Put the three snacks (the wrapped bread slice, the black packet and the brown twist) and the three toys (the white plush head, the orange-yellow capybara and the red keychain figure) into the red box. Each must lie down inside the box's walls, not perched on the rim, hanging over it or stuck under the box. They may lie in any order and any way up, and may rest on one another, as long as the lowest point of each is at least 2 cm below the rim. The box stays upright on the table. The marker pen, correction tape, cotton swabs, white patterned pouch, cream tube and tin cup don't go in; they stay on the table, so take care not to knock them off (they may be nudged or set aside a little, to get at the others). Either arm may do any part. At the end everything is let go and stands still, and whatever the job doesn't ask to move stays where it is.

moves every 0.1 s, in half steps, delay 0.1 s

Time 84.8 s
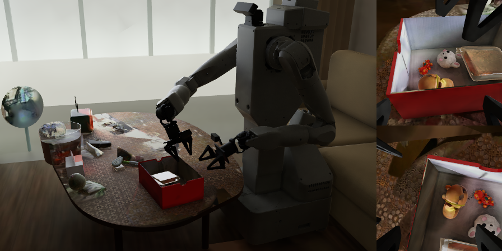C520 R499680642540588473424516437071e502636761 L518688644414539468465499594089e665674704

hold
hold
hold
hold
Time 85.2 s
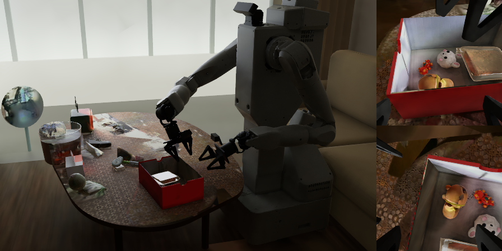C520 R499680642540588473424516437071e502636761 L518688644414539468465499594089e665674704

hold
hold
hold
hold
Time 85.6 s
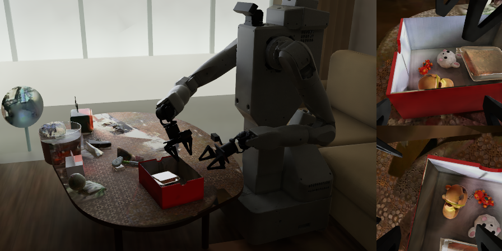C520 R499680642540588473424516437071e502637761 L518688644414539468465499594089e665674704

done
